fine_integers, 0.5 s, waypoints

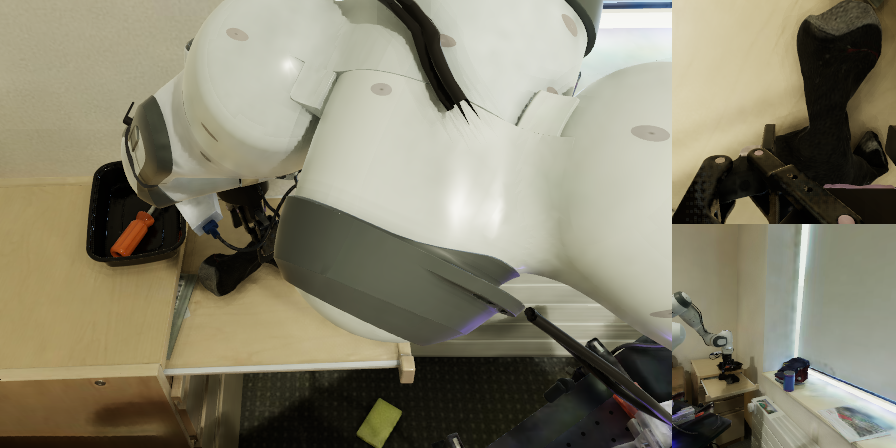R 611 173 37, -1 0 -100, 100 2 -1, 80. Camera 48 376 741, 56 -35 -75, -53 -85 0
61119,17299,3722,-21903,-22445,115,8028

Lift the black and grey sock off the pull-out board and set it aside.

61620,17467,-2073,-22331,-22081,-69,7631
